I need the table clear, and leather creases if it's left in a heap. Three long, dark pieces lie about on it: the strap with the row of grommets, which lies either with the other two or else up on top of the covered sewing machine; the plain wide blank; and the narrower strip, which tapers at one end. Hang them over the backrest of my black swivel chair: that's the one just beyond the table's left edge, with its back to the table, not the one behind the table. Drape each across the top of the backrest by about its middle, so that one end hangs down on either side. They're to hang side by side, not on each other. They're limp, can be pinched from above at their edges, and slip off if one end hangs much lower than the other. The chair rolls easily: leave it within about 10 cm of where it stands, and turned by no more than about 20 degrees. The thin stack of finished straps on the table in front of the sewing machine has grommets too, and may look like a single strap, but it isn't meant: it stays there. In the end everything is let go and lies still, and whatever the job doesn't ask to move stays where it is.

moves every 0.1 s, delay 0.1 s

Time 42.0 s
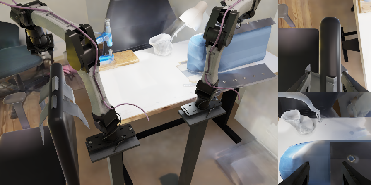C540 R603625541463556574590503543038 L396634472489590542596499527037

R504514514498503499500
R502515514498503499500
R502516513498503499500
R503515511498503499500
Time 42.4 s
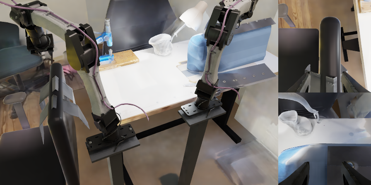C540 R602627544463556574590503543038 L396634472489590542596499527037

R503513511498503499500
R503513511498503499500
R502514510498503499500
R503513508498503499500
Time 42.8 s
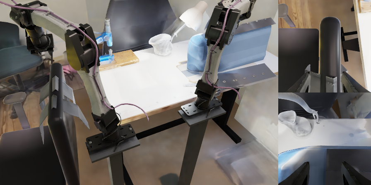C540 R602628546463556574590502543038 L396634472489590542596499527037

R504511505498503499500
R504509504498503499500
R503509503498503499500
R503509503498503499500
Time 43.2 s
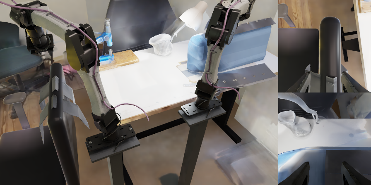C540 R602629547463556574590502543038 L396634472489590542596499527037

R503509503498503499500
R503507502498503499500
R502504502
R502502501
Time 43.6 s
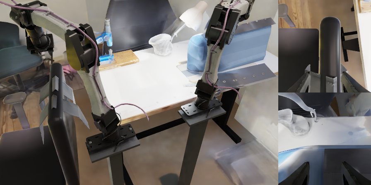C540 R602631548466558574591502540038 L396634472489590542596499527037

hold
hold
hold
hold
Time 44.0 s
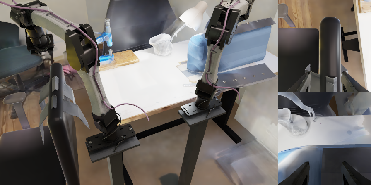C540 R603631548466558574592502540038 L396634472489590542596499527037

R499503499
R499506499
R499508500501499501500
R499506500
R499504501
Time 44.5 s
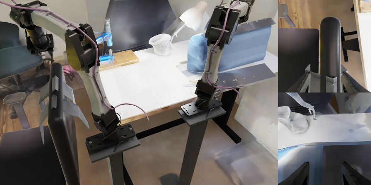C540 R603634547466559574592503540038 L396634472489590542596499527037

R499503501
R499503501
hold
R498500500
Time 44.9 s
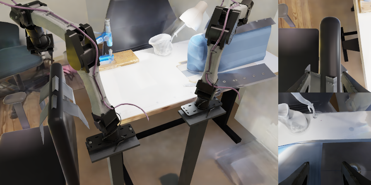C540 R603637548466559573592504540038 L396634472489590542596499527037

R498500500503498500500
R498502500
R497503500
R497504500
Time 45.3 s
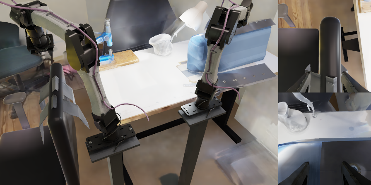C540 R603640548466558574592503540038 L396634472489590542596499527037

R497505499
R497505499
R497502499
R497499499
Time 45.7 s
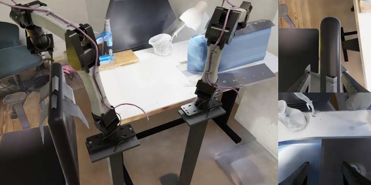C540 R603642548466558574592503540038 L396634472489590542596499527037

R497498498
R497498498
R497499498
R497499498
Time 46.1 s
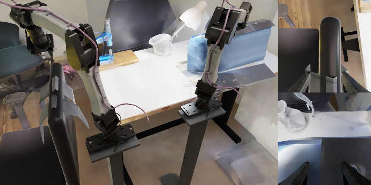C540 R603642548466557575591502540038 L396634472489590542596499527037

R497499498
R497499497
R497499497
R497499498
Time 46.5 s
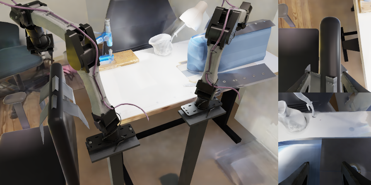C540 R603642548466557575591502541038 L396634472489590542596499527037

R498499498
R498500498
R499500498
R499501498
